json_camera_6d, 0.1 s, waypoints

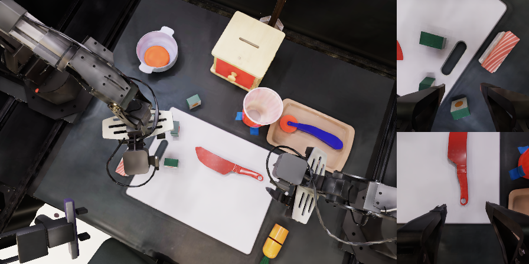R 175 106 602, -49 -1 87, 38 -90 20, 52. L -129 14 649, 0 37 93, -99 13 -5, 48. Camera 717, 0 -23 -97
{"right": {"position": [0.175, 0.106, 0.602], "rotation": [-0.784, -0.431, -0.447, 0.380, -0.902, 0.203], "gripper": 0.052}, "left": {"position": [-0.129, 0.014, 0.649], "rotation": [0.141, 0.919, -0.367, -0.990, 0.130, -0.055], "gripper": 0.048}}

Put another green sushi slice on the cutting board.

{"right": {"position": [0.176, 0.105, 0.603], "rotation": [-0.782, -0.435, -0.446, 0.385, -0.900, 0.204], "gripper": 0.053}, "left": {"position": [-0.165, -0.032, 0.663], "rotation": [0.335, 0.868, -0.367, -0.941, 0.326, -0.086], "gripper": 0.049}}
